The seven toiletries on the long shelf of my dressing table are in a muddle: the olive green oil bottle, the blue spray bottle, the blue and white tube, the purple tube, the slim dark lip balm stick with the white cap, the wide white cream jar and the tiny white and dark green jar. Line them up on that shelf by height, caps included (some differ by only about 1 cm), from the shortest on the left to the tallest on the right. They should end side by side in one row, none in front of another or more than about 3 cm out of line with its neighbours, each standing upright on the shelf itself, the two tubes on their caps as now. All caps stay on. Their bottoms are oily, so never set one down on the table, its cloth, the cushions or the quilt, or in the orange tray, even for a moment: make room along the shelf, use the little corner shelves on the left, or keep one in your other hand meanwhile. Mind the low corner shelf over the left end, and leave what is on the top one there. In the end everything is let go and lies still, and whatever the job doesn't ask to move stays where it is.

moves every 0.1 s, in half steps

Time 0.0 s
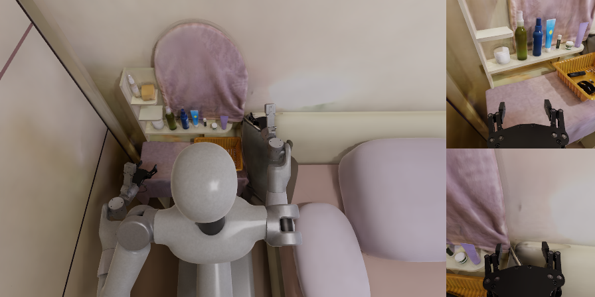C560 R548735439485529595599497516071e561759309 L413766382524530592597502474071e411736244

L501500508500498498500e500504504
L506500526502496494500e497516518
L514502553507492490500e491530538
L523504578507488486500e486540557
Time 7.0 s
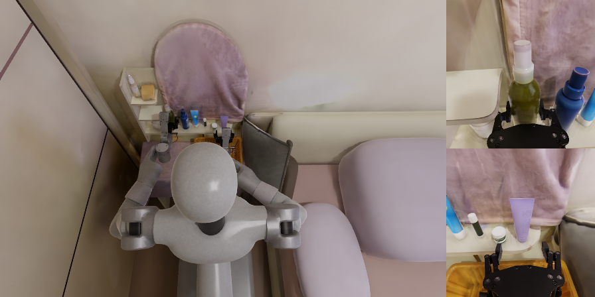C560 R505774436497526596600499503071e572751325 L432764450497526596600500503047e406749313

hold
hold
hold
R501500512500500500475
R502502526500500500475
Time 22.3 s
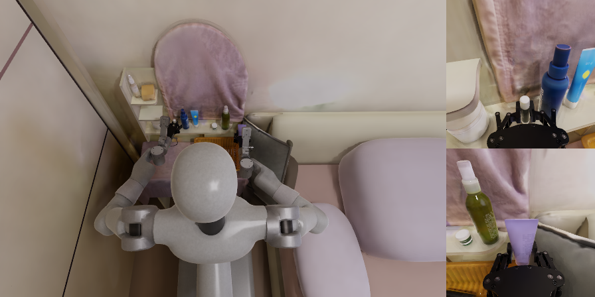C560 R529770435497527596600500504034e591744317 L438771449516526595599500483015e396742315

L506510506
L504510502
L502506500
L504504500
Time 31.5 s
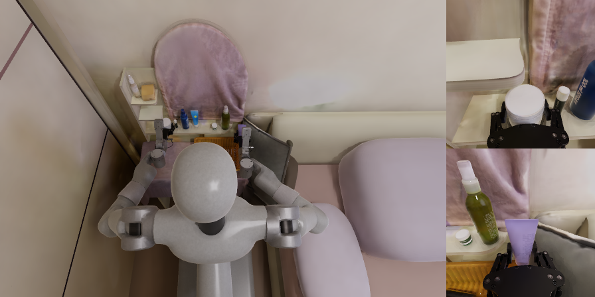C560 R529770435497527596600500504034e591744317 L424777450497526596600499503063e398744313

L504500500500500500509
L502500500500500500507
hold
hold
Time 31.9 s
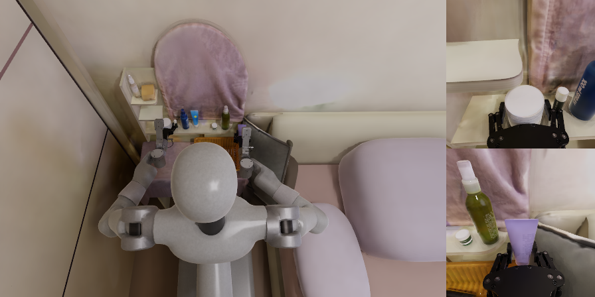C560 R529770435497527596600500504034e591744317 L424777450497526597600499503069e398744313

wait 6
L501500482
L502500466
L513504451
L526502444
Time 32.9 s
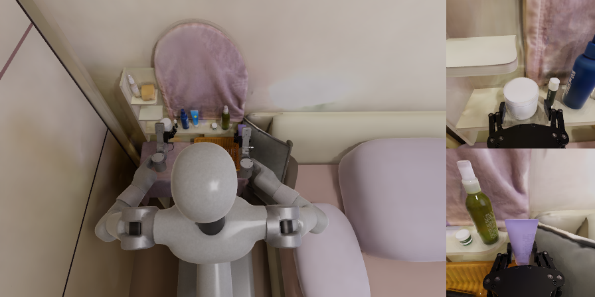C560 R529770435497527596600500504034e591744317 L426777443497526597600500504069e397745309

L545502451500502500500
L557504464500504500500
L568504477500506500495
L569504485500506500494
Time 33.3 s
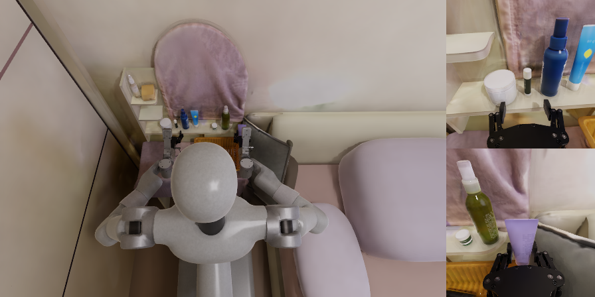C560 R529770435497527596600500504034e591744317 L438777436499525597600500501067e398747306

L571502493500506500492
L572502499498506500495
L572500503500506498494
L570498503500506498495
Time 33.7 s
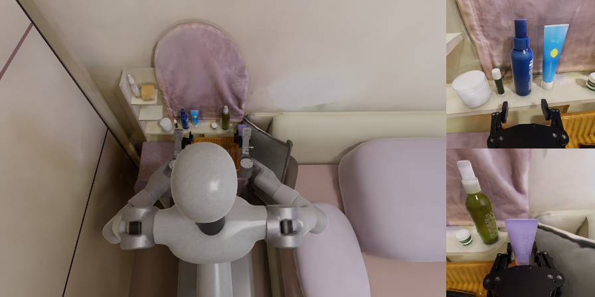C560 R529770435497527596600500504034e591744317 L452778436503526597600500497059e404750309

L568502503500506500493
L570500505500506500495
L570502505500506500493
L570500505500506500495
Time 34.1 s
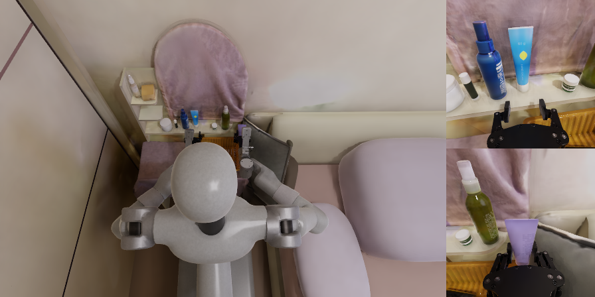C560 R529770435497527596600500504034e591744317 L466778436507526596600500493052e411752312

L570502503500506500493
L570500503
L540500503
L536500502500504500500
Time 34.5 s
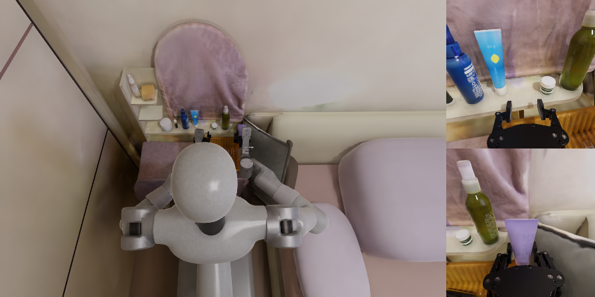C560 R529770435497527596600500504034e591744317 L477778437509526596600500490046e418754315

L538502503
L546502503500504500500
L526502502
L518500501
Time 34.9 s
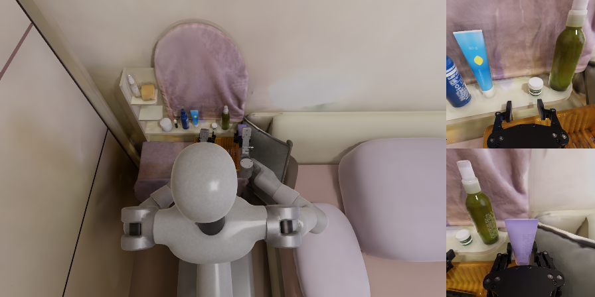C560 R529770435497527596600500504034e591744317 L484778437511526596599500489046e421754317

L520500501
L522500501
L516502501
L514502501
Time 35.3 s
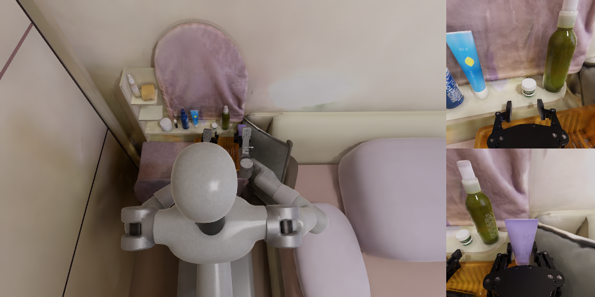C560 R529770435497527596600500504034e591744317 L488778437511525596599500488046e424754318

L514500503
L514500503
L514500501
L508502501
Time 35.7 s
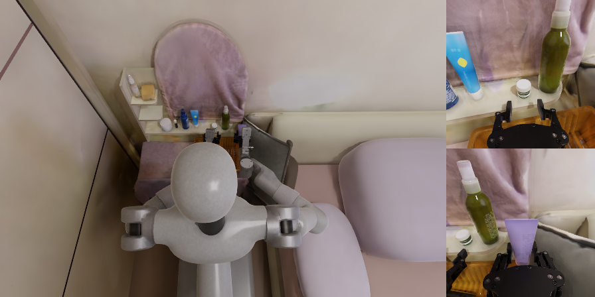C560 R529770435497527596600500504034e591744317 L490778437511525596599500488046e426754319

hold
hold
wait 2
L501504518
L504508534
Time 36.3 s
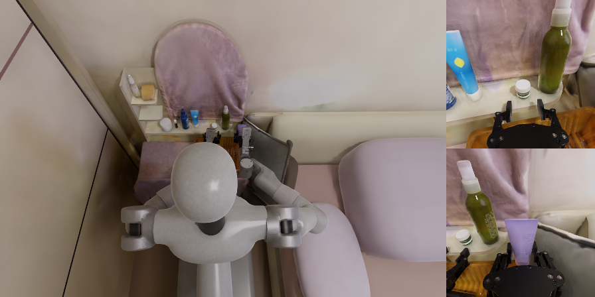C560 R529770435497527596600500504034e591744317 L491779439511526596599500488046e427754321

L505502544
L503500542
L502496536
L502498524
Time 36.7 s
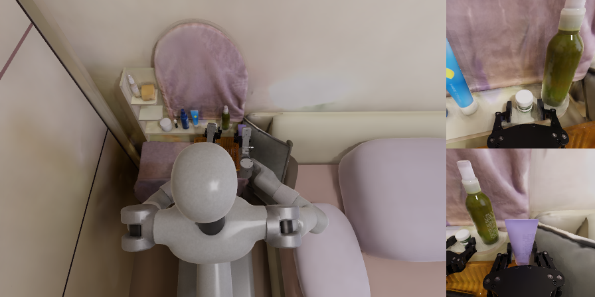C560 R529770435497527596600500504034e591744317 L492779447511526596599501488046e431752326

L503498518
L501500516e499490518
L499500512e495490516
L499498508
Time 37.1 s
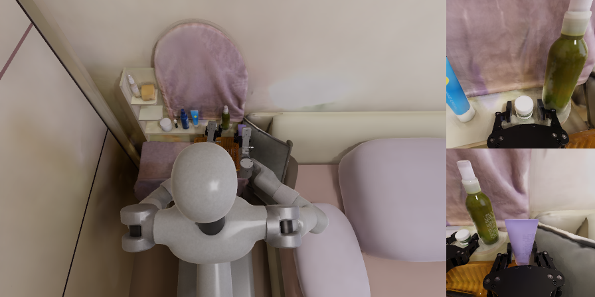C560 R529770435497527596600500504034e591744317 L492779450511525596599500488046e432751329

L498500502500500500470
L498500500498500500470
L500502500498500500481
L498502500500500500487
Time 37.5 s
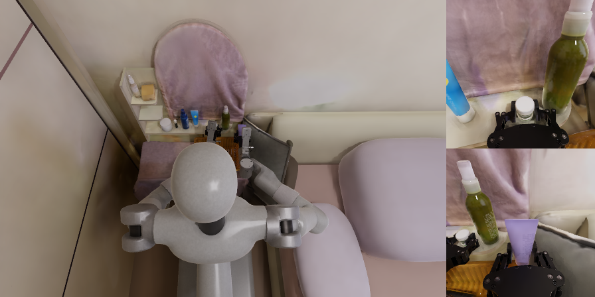C560 R529770435497527596600500504034e591744317 L492779450511526596599500488031e431750329

L498502500500500500487
L500502500500500500487
L500488500
L500474500
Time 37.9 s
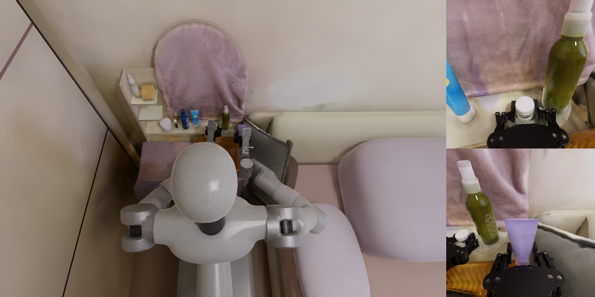C560 R529770435497527596600500504034e591744317 L492778450511526596599500488031e431750329

L500478502
L498490502
hold
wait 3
R486500501 L497498484
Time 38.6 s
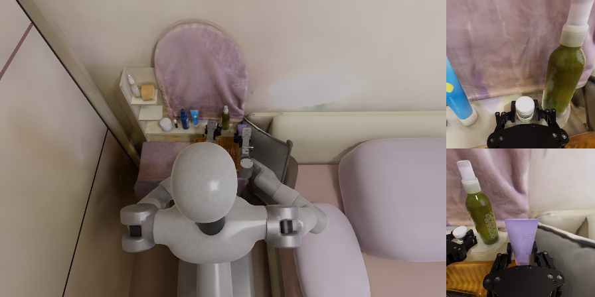C560 R528770435497527596600499504034e590744318 L492776449511526596599500488031e430750328

R472500500 L494498468
R452498499 L481502453
R444498498 L470504444
R438498498 L453504451
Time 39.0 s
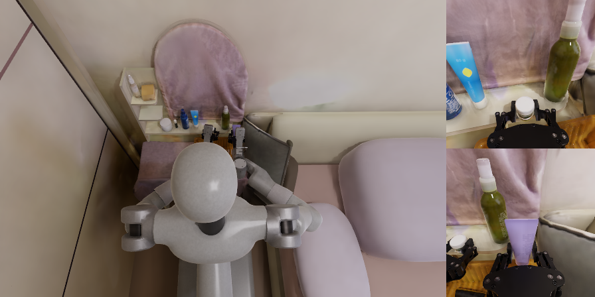C560 R520771434497527596600499503034e585747320 L487776440511526596599500488031e423752322

R440498498 L446504462
R462496499 L435502476
R484496501 L435502482
L431500489
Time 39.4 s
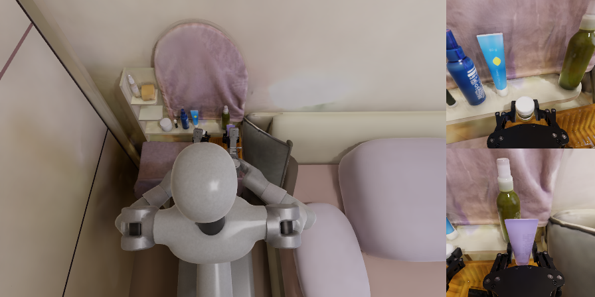C560 R514770434496527596600500504034e580749321 L474776435511526596599500488031e412751316

L430502493500498500490
L430500495
L432500495
L430500497
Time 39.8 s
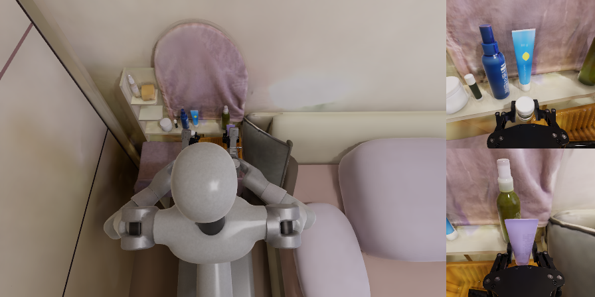C560 R514770434497527596600500504034e580749322 L460776435511526596599500489030e403748311

L430500499500498500490
L430500499500498500488
L432500497500498500487
L430500497500498500488
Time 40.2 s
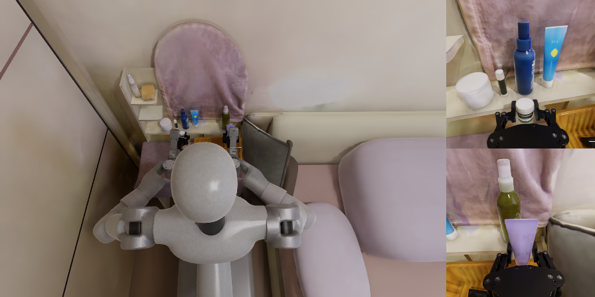C560 R514770434497527596600500504034e580749322 L446776434509526596600500490030e396744307

L432500497
L430500497
L430502497
L428502497
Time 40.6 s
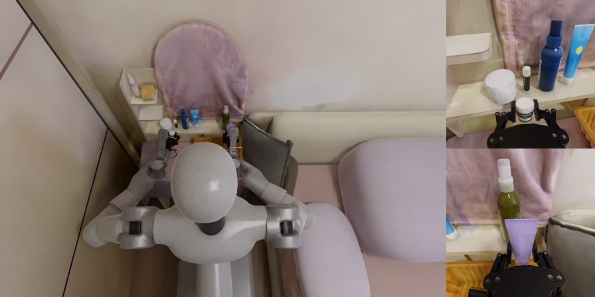C560 R514770434497527596600500504034e580749322 L433776434509526596600499490030e389740304

L428502497500498502490
L428502497
L430502497
L428502501500498500490
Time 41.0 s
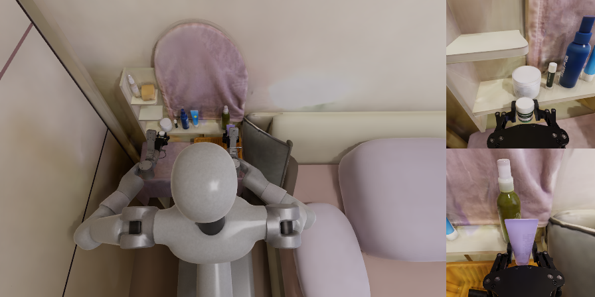C560 R514770434497527596600500504034e580749322 L419777433509526596600500491030e384735301

L428502503
L439500520
L448500533
L472496526
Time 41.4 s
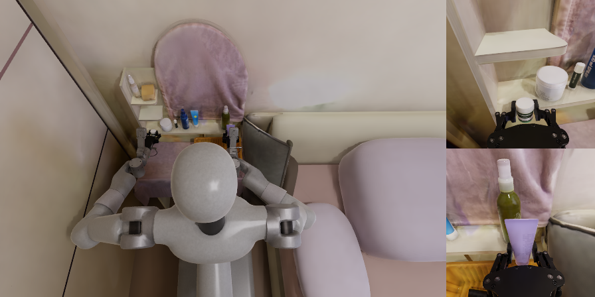C560 R514770434497527596600500504034e580749322 L407777437508526596600500492030e383733302

L492498528
L504500532
L506498534
L504498528
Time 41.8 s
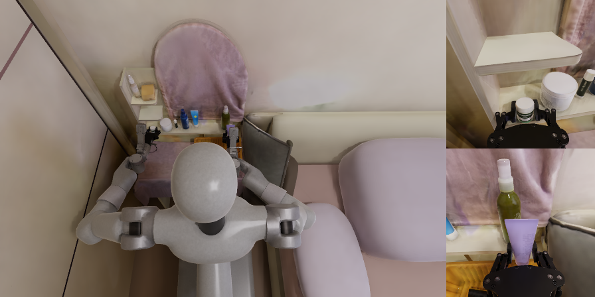C560 R514770434497527596600500504034e580749322 L407777443507526596600500492030e385735306

L505498520
L503502516
L503506514
L503508512
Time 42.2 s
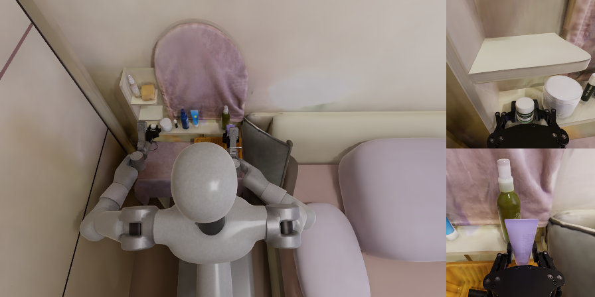C560 R514770434497527596600500504034e580749322 L407777446507526596600500492030e387736309

L503510508
L504510506
L504510502
L504512500
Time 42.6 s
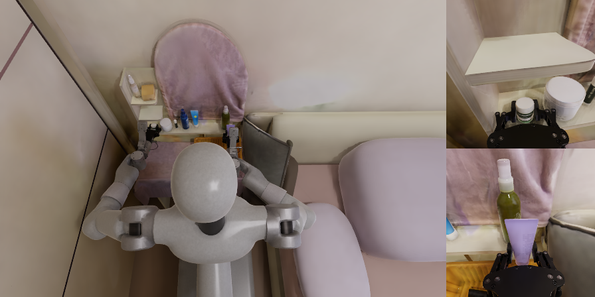C560 R514770434497527596600500504034e580749322 L407778448507525597600500492030e388736310

L504512498
L504510496
L504510496498500500514
L504510496498500500513
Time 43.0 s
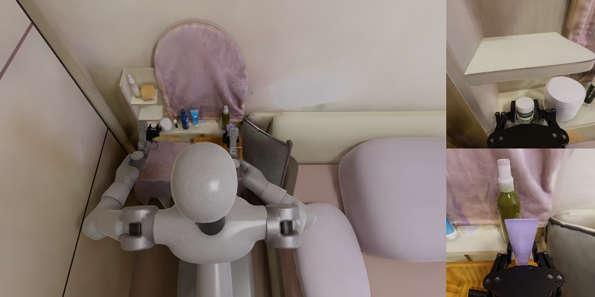C560 R514770434497527596600500504034e580749322 L407779447508526596600500492036e388737310

L504510496498500500510
hold
L498496502
L498496502
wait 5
L499500484
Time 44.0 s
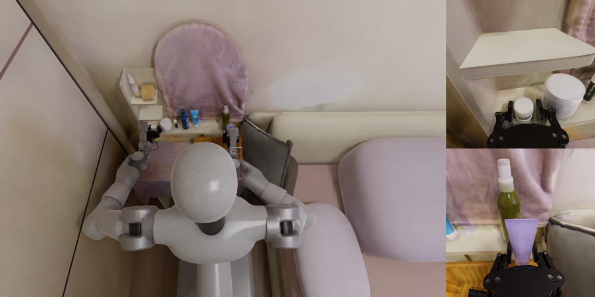C560 R514770434497527596600500504034e580749322 L408779447507526596600499493041e388737309

L498500466
L513496451
L530490444
L551484457500498500500
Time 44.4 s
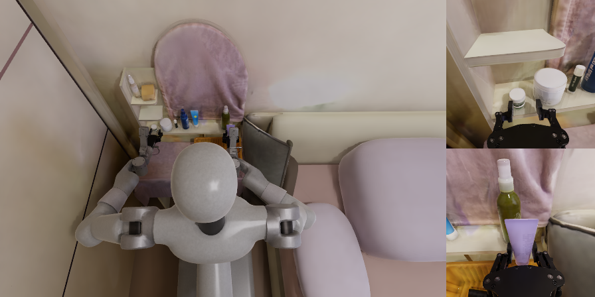C560 R514770434497527596600500504034e580749322 L411777438506526596600500494041e385735303

L560482472
L571478487500498500500
L571478493500496500500
L574476499500496498506
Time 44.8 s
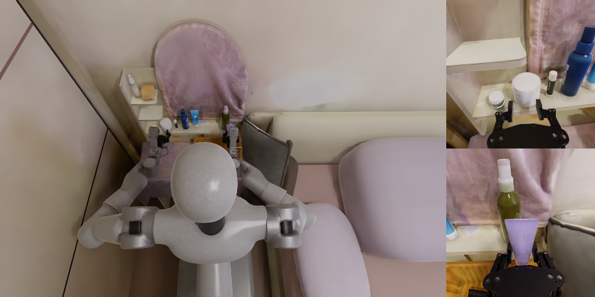C560 R514770434497527596600500504034e580749322 L424773436502526597600500498042e387738303

L574474503500496498506
L572472505500496500505
L572472505500496500500
L568474505
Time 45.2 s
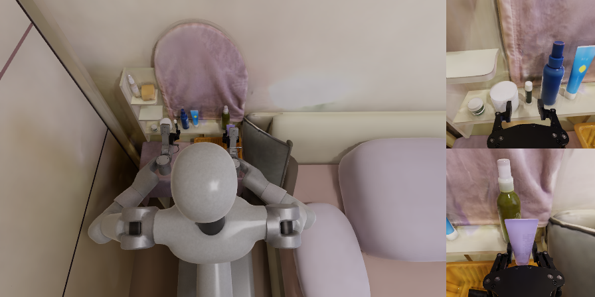C560 R514770434497527596600500504034e580749322 L437768436498526597600500501047e393742307

L558480502500498498500
L544484501
L528490502
L522492501
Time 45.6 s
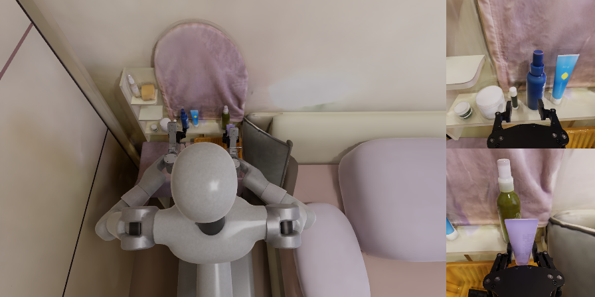C560 R514770434497527596600500504034e580749322 L444765437498526597600500503047e398745310

L522492501
L526492500
L520494501
L518496501
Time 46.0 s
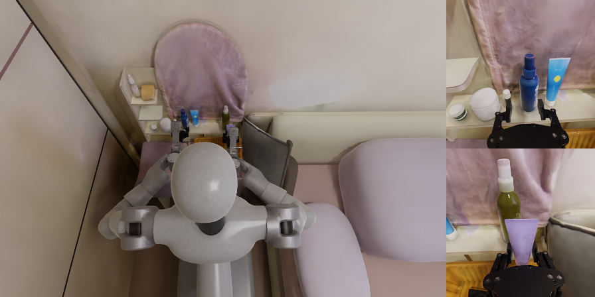C560 R514770434497527596600500504034e580749322 L448763437498526597600500503047e400746312

L516496501
L516496499
L514494499500498500500
L510496499
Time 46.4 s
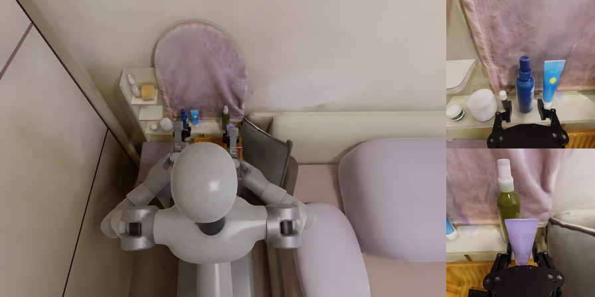C560 R514770434497527596600500504034e580749322 L450762437497526596600500504047e401747313

L508500501
hold
hold
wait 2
L501504518
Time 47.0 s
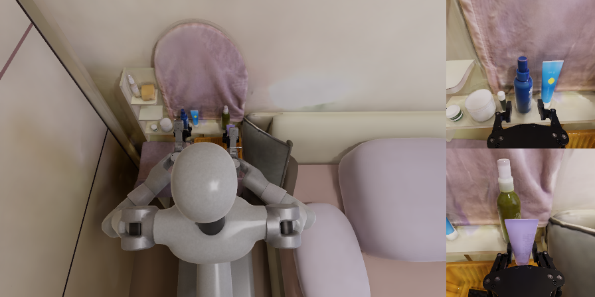C560 R514770434497527596600500504034e580749322 L451763438497526596600500504047e402747314

L499508538
L499504544
L499500540
L500498536
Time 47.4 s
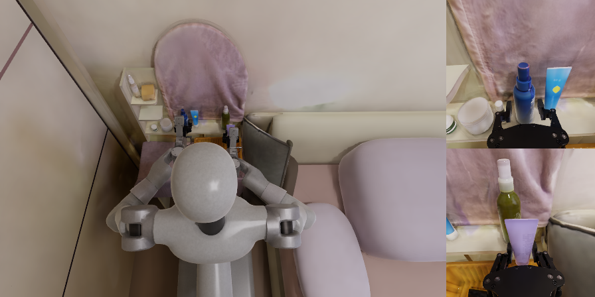C560 R514770434497527596600500504034e580749322 L451764446497526596600500504047e405747319

L500498534
L500498524
L501498516
L501500514
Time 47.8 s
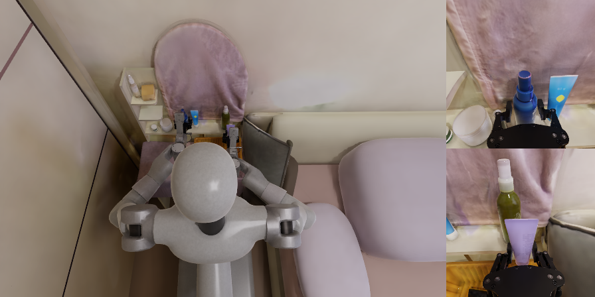C560 R514770434497527596600500504034e580749322 L450763450497526596600500504047e407746322

L501500510
L502500506
L502500502500502500480
L502500502500502500480
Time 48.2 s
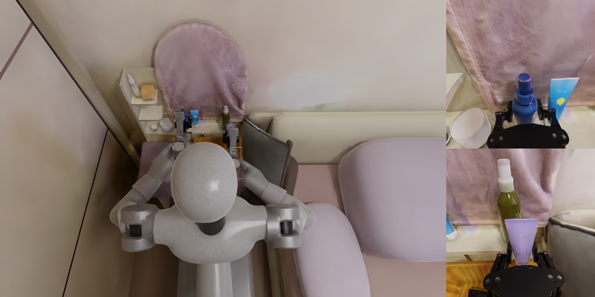C560 R514770434497527596600500504034e580749322 L451763451497526597600500503041e407746323

L500500500500500500486
L500500500500500500488
L500500500500500500488
L500500500500500500488
L500486500
L500474500
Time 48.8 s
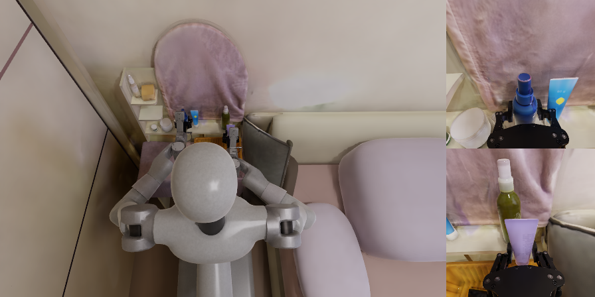C560 R514770434497527596600500504034e580749322 L451762451497527596600500503041e407746323

L498476502
L498488502
L498496500
L498496500
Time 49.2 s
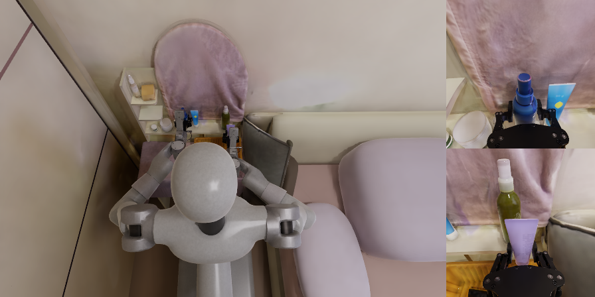C560 R514770434497527596600500504034e580749322 L451760451497526596600500503041e407745323

hold
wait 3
L501500484
L502500468
L511504449
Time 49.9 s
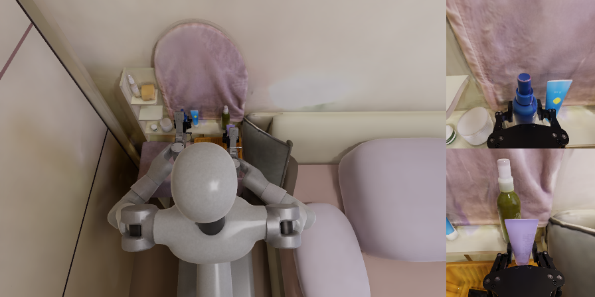C560 R514770434497527596600500504034e580749322 L451760447497526597600500503041e406746321

L520504439
L540504445
L553506455500504500490
L566504472
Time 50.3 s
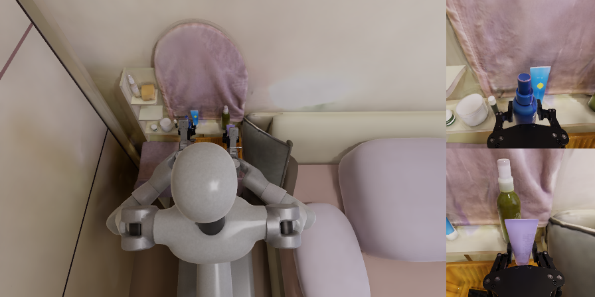C560 R514770434497527596600500504034e580749322 L458760438497525597600500503041e406748316

L569504483498504498490
L573502493498506498490
L570500499
L572500505500504500490
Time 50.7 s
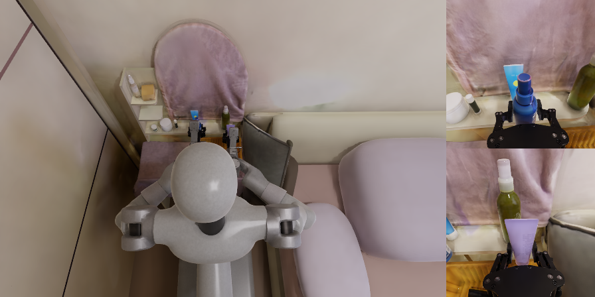C560 R514770434497527596600500504034e580749322 L472760436500526596600500500041e414750319

L574500509500506500490
L560500526
L548500537
L530498528502502500490
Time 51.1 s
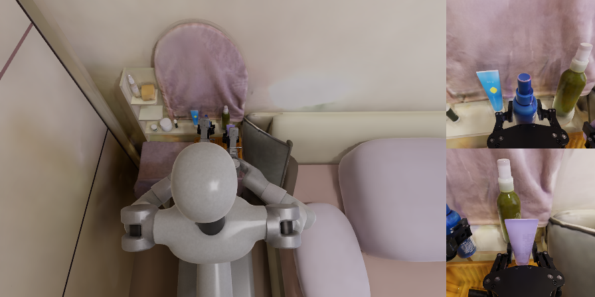C560 R514770434497527596600500504034e580749322 L482761441502526596600500498041e422751325

L514496527
L504500532
L504498534
L504498528
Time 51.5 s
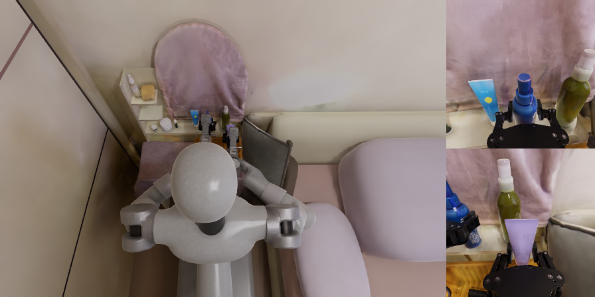C560 R514770434497527596600500504034e580749322 L483761447502526597600500498041e425749329

L505498518
L503500514
L503504512
L503506512
